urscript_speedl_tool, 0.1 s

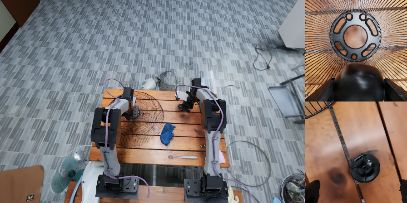R 200 1020 597, -34 92 20, 36 -7 93, 89. L -143 966 499, 2 97 25, 99 0 -10, 50. Camera 1112, -1 85 52, 100 1 0

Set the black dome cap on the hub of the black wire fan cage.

speedl(in_tool([-0.007, 0.008, 0.026, 0.01, 0.02, 0.05]), a=5) # right
rq_move(0) # right
speedl(in_tool([0.010, -0.008, 0.022, 0.00, 0.00, 0.00]), a=5) # left
rq_move(229) # left
